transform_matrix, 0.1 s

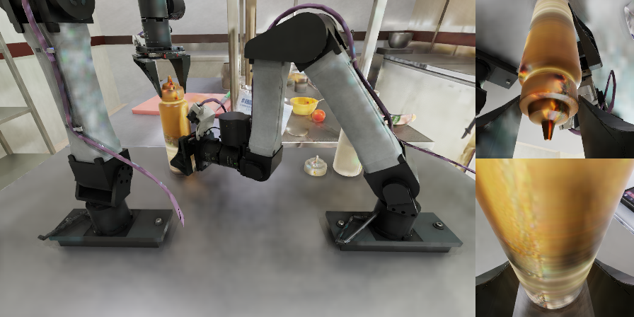R 229 180 29, 46 88 -5, 89 -46 0, 64. L 233 184 208, 0 1 -100, 60 -80 -1, 55. Camera -318 4 339, 86 4 -50, 3 -100 -2
right matrix: 0.024 0.886 0.464 0.229 0.044 -0.464 0.885 0.180 0.999 0.000 -0.050 0.029; gripper: 0.064
left matrix: 0.801 0.599 0.005 0.233 0.599 -0.801 0.015 0.184 0.013 -0.009 -1.000 0.208; gripper: 0.055

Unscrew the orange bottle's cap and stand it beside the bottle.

right matrix: 0.025 0.886 0.464 0.229 0.043 -0.465 0.884 0.180 0.999 -0.002 -0.050 0.029; gripper: 0.024
left matrix: 0.769 0.640 0.003 0.231 0.640 -0.769 -0.001 0.180 0.002 0.002 -1.000 0.215; gripper: 0.014
